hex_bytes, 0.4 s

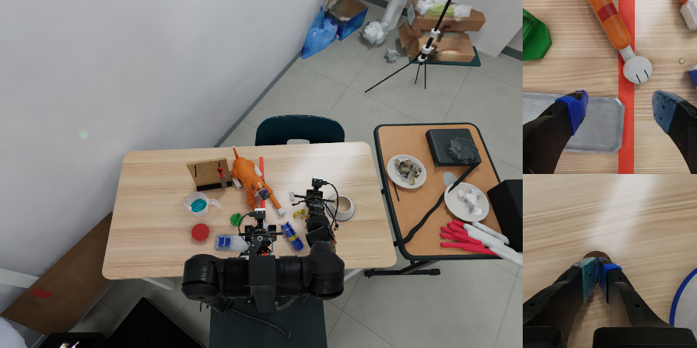R 214 1260 554, 12 72 68, 99 0 -17, 0. L -20 1208 369, -1 86 50, 100 -1 2, 52. Camera 1276, -1 89 46, 100 1 0

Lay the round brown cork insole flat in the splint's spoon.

7C17E67BD800800800FFF800800800800800800709
